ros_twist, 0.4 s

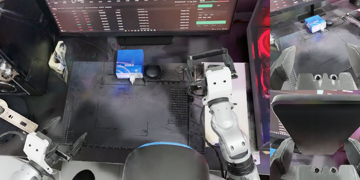R 348 -81 238, 98 19 4, 18 -98 10, 78. L 176 264 174, 85 -46 -25, -47 -88 0, 84. Camera 2 8 856, 38 12 -92, 5 -99 -11

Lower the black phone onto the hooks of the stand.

right_twist: {linear: {x: -0.005, y: 0.049, z: 0.017}, angular: {x: -0.03, y: -0.14, z: 0.29}}
right_gripper: {position: 0.050}
left_twist: {linear: {x: 0.002, y: -0.015, z: 0.006}, angular: {x: 0.07, y: -0.10, z: -0.14}}
left_gripper: {position: 0.084}
